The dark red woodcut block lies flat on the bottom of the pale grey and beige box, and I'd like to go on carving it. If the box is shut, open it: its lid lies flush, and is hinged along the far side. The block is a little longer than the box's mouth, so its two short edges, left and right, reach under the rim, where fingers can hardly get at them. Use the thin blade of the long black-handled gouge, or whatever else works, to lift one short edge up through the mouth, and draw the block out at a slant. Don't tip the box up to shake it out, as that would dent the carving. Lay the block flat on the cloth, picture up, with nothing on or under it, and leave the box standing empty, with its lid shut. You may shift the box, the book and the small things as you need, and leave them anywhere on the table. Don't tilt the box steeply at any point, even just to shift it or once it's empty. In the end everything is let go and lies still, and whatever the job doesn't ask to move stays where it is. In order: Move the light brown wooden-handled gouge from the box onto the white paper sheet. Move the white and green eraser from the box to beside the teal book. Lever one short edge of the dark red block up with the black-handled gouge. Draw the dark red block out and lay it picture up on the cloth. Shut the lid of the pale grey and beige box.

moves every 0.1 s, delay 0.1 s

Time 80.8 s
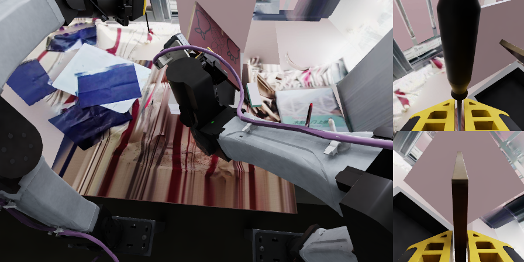C566 R501588339510515598569428504008 L463578373557547567576499435003

R488462457507489487493 L481525461476483501498
R488463458507489487493 L481518459477482501498
R489467459506489487493 L481518457477482501498
R490471460505489486493 L481521457476482501498
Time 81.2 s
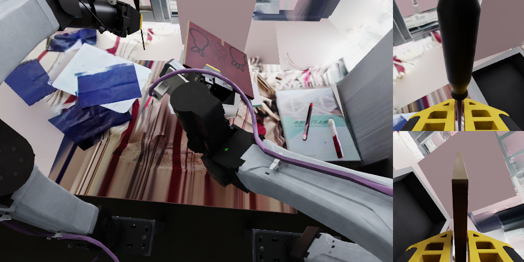C566 R501587324501519598547413516008 L459583364547560564585490448003

R491477459503489487493 L481525456475482501498
R492482458502489487493 L481526456474481501498
R492488458499489489493 L481526456475481502498
R493493459498490490493 L482524456475482502498
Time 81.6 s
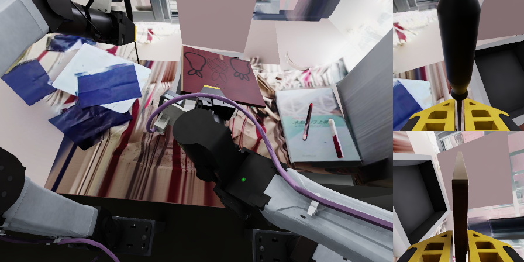C566 R501589312494525597527407526008 L455586357539570560590483460003

R493490470499493495493 L485521462479485502498
R493495471499493496493 L485520461480486501498
R494498469498493496493 L485520460479485501498
R492495473499494498493 L486518462481487502498
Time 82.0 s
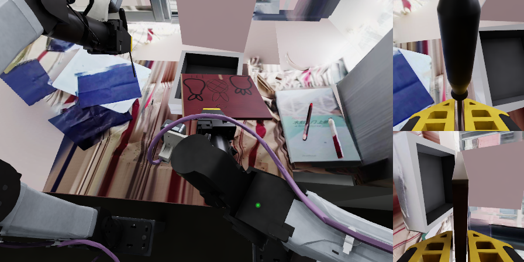C566 R502595301490536593509407537008 L452590350533578553594478474003

R492496472498493498493 L487518461481486502498
R493498471497494498493 L487519458480485502498
R491495475499495501493 L489518461482487502498
R491502479497495501493 L489520458480486502498
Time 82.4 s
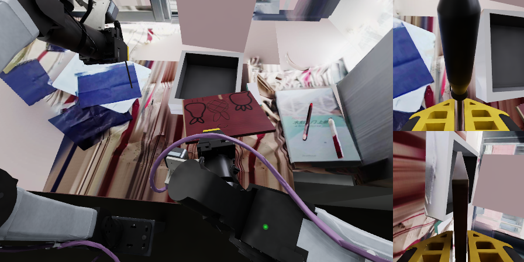C566 R503602290487548587490412547008 L449593342527585545596476488003

R491509483496496501493 L489522454478484502498
R489517489495497503493 L491527445475482502498
R485523495494498506493 L492530439473482503498
R483520499495499508493 L494525447477485503498
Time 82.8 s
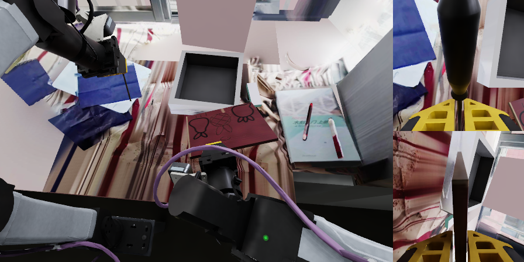C566 R505606287489553584483415551008 L448597335523590537597475501003

R483525499494498508493 L496524447478485503498
R483530498491498508493 L500526445477484503498
R484530497490497508493 L501524448479486503498
R484528495489497509493 L501524446478486504498
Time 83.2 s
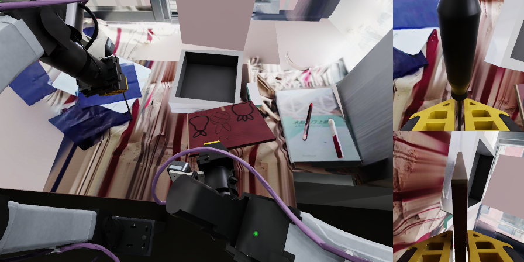C566 R504608289492550586484414548008 L448604323519595523595476519003

R485526492489496509493 L500525444477485504498
R486525491488495509493 L500522448479487504498
R486525490488495508493 L500523444477486504498
R486525490488495508493 L500523442476485504498
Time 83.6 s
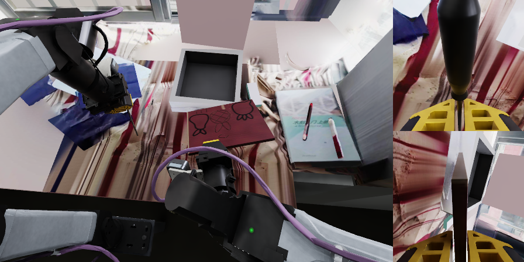C566 R504609290492549587484414548008 L449609316518597514593479530003

R486525490488495508493 L499521446478487505498
R486525490488495508493 L499522443477486505498
R486525490488495508493 L500522441476485505498
R486525490488495508493 L499519445478487505498
